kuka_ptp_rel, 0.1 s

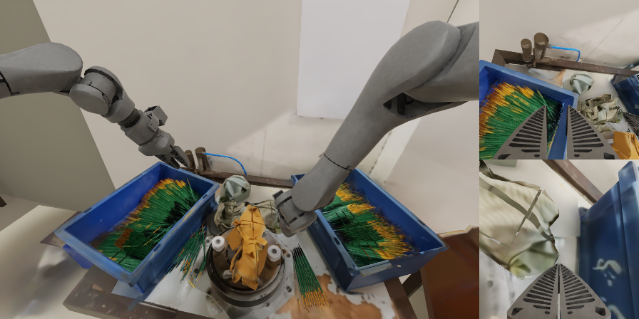R joints 41 -6 -159 -115 147 13 -49, 383 -195 23, 51 -26 -82, 28 -85 45, 0. L joints -31 71 98 -100 -133 55 29, 458 226 252, 41 -31 -85, -20 -95 25, 35. Base. Camera -116 26 636, 85 -1 -53, 0 -100 2

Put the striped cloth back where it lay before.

R: PTP_REL {A1 -0.06, A2 -0.03, A3 0.00, A4 1.27, A5 -0.10, A6 -0.79, A7 1.22}
L: GRIP(36.0)
